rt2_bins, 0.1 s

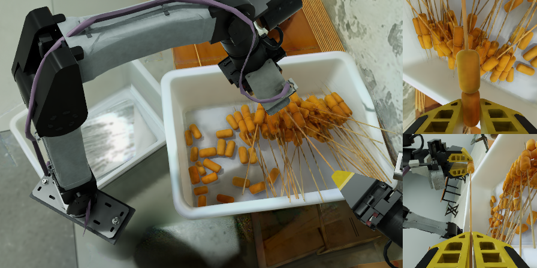R 212 -116 196, 32 93 -17, 31 -28 -91, 2. L 330 72 185, 22 -31 -93, -78 51 -35, 14. Camera -78 -16 802, 38 21 -90, 47 -88 0

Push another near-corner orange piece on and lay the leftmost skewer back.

0 128 128 128 128 128 128 254 127 126 128 128 128 128 228
